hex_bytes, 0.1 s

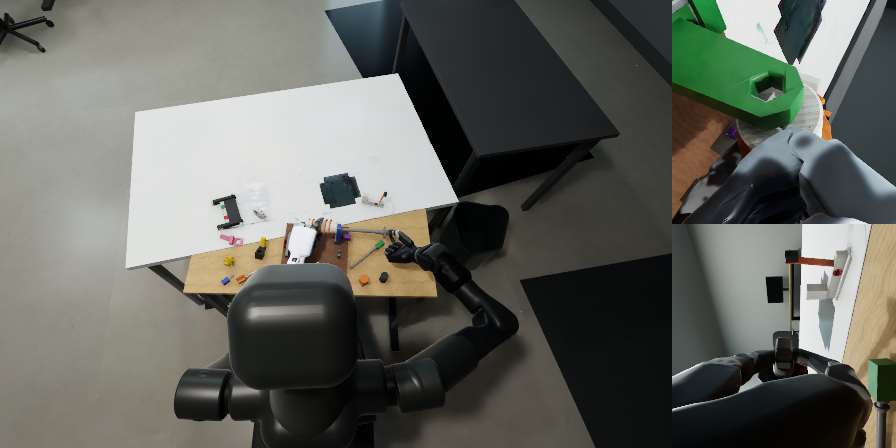R 204 1032 525, -43 0 90, -2 100 -1, 11, tips -22 110 162, -23 143 179, -27 98 112, -46 102 113, -63 103 107. L -37 1027 536, 70 43 57, 13 -86 49, 53, tips 47 101 159, 49 175 163, 42 111 102, 62 113 95, 77 117 89. Camera 1125, 1 88 47, 100 -2 0

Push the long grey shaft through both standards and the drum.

800800800800800800FFF8008008008008008008008008008008008008008008008027FD803800800800F3A800800800800800800800800800800800800800800800
